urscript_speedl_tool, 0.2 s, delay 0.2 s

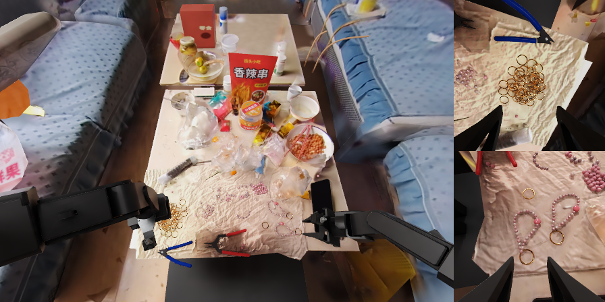R 256 713 115, -64 76 10, 17 1 99, 38. L -221 636 131, 3 100 -8, -95 1 -30, 62. Base. Camera 771, -1 87 50, 100 1 0

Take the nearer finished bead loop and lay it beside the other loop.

speedl(in_tool([0.048, -0.010, -0.044, 0.02, 0.07, 0.01]), a=5) # right
rq_move(157) # right
speedl(in_tool([0.000, 0.000, 0.000, 0.00, 0.00, 0.00]), a=5) # left
rq_move(98) # left
set_base([0.000, 0.000, 0.00])
